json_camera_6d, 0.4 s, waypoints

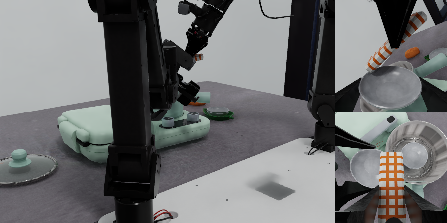R 49 -144 973, -49 82 29, 10 -28 96, 33. L 7 -94 953, 11 -25 96, 81 58 6, 77. Camera 361, 0 -96 -27
{"right": {"position": [0.049, -0.144, 0.973], "rotation": [-0.866, -0.497, -0.052, 0.102, -0.277, 0.955], "gripper": 0.033}, "left": {"position": [0.007, -0.094, 0.953], "rotation": [0.570, -0.776, -0.271, 0.814, 0.578, 0.059], "gripper": 0.077}}

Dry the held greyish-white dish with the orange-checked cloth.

{"right": {"position": [0.041, -0.144, 0.965], "rotation": [-0.869, -0.494, -0.041, 0.113, -0.277, 0.954], "gripper": 0.021}, "left": {"position": [0.007, -0.093, 0.953], "rotation": [0.570, -0.774, -0.276, 0.813, 0.580, 0.056], "gripper": 0.065}}
